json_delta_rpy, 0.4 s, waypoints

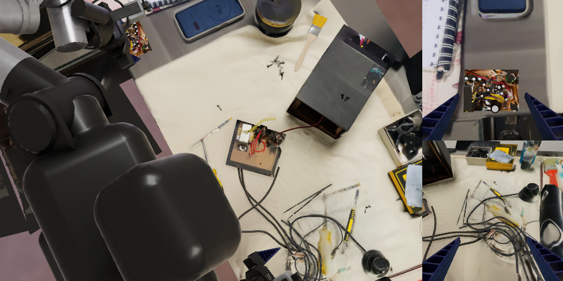R 235 -212 98, 79 14 -59, 16 -99 -2, 103. L 160 459 17, 42 -3 -91, -6 -100 0, 103. Camera 109 -68 1410, 8 15 -99, 88 -47 0

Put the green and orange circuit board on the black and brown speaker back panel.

{"left": {"position": {"x": 0.4, "y": 0.7, "z": -0.9}, "rotation": {"roll": 0.1, "pitch": 0.0, "yaw": 0.0}, "grip": 0.96}}
